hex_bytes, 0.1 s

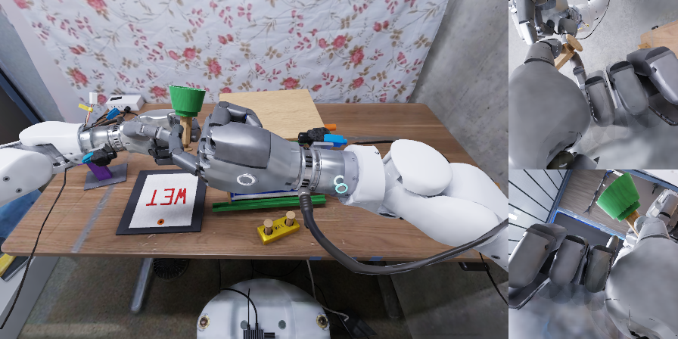R -90 215 280, -54 -13 83, 74 41 54, 31, tips -59 -144 229, -57 -185 231, -20 -142 134, -1 -145 130, 17 -145 120. L -113 243 293, 63 -10 -77, 74 41 54, 14, tips -72 155 213, -73 180 215, -35 150 115, -16 152 116, 7 157 113. Camera 609, -1 74 68, 100 1 0

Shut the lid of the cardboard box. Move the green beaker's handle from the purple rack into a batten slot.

7CC819846800800800AE0800800800800800800800800800800800800800800800800800800800800800FFF800800800800800800800800800800800800800800800
